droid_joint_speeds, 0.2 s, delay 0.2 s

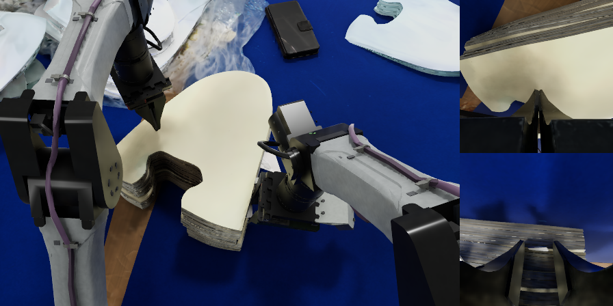R joints 19 96 55 -43 -10 115, 276 -31 39, 5 20 -98, -100 10 -3, 34. L joints -3 133 129 -87 0 -32, 413 152 115, -2 1 -100, 48 -88 -2, 0. Camera 1 0 711, 50 3 -86, 1 -100 -2

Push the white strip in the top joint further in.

[0.00, -0.02, -0.01, 0.00, 0.00, 0.02, 0.66, 0.00, 0.00, 0.00, 0.00, 0.00, 0.00, 1.00]
